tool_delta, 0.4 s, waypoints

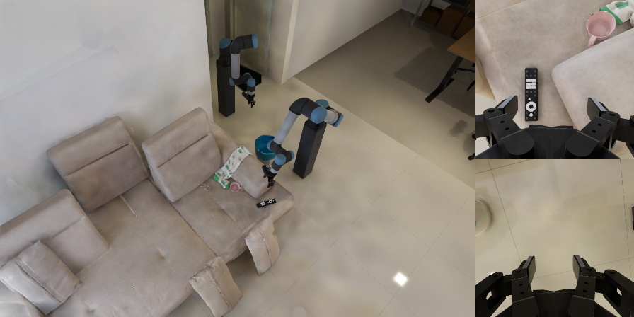R 143 2191 2424, 0 100 0, -51 0 86, 48. L 237 2065 1393, -29 96 -6, -26 -2 97, 85. Camera 2677, 0 79 62, 100 -1 0

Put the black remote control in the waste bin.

R500500500500500500501 L406446638504509494500
